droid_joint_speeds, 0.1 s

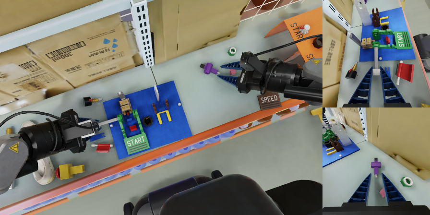R joints -36 -101 65 -107 -3 -23 -23, 398 -275 24, 52 62 -58, 77 -64 1, 31. L joints -62 88 -68 -109 -52 -45 -11, 361 172 45, 12 -64 -76, -98 3 -17, 20. Camera 205 11 846, 18 -6 -98, -33 -94 0

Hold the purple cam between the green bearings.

[-0.03, 0.07, 0.02, 0.01, 0.08, 0.06, 0.06, 0.69, 0.00, 0.00, 0.00, 0.00, 0.00, 0.00, 0.00, 1.00]
